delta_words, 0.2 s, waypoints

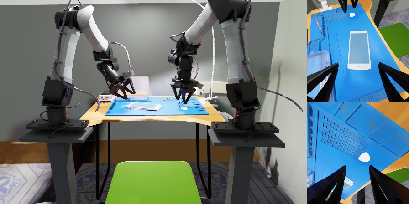R 126 266 961, -7 99 10, 49 12 -86, 51. L -117 252 1002, 68 71 -21, -31 2 -95, 90. Camera 316, 0 28 96, 100 1 0

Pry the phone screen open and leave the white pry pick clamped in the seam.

R right 1 down 3 near 5 tipnear 1 tipright 1 close 1 L near 3 tipnear 1
